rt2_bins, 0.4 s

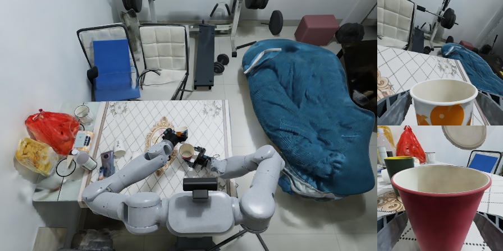R 387 47 54, 49 84 -22, 86 -51 0, 76. L 469 77 198, 79 -42 -45, -23 -88 42, 76. Camera -103 35 1315, 48 0 -88, -1 -100 -1

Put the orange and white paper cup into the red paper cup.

0 128 128 128 128 128 128 40 94 117 133 132 84 107 43
